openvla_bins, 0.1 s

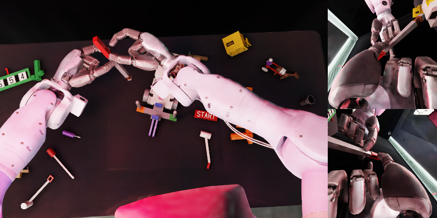R -130 -152 737, -100 9 -1, 9 84 -53, 30, tips -52 -69 199, -48 -107 199, -28 -75 101, -8 -76 93, 11 -84 84. L -139 -133 765, 99 -13 3, -13 -83 54, 11, tips -44 86 191, -43 104 190, -28 79 97, -7 80 91, 12 87 82. Camera 946, 0 -20 -98

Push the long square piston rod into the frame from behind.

126 128 128 128 128 128 88 128 128 128 128 128 128 128 128 128 128 128 128 128 128 128 128 128 128 128 128 128 0 128 128 128 128 128 128 128 128 128 128 128 128 128 128 128
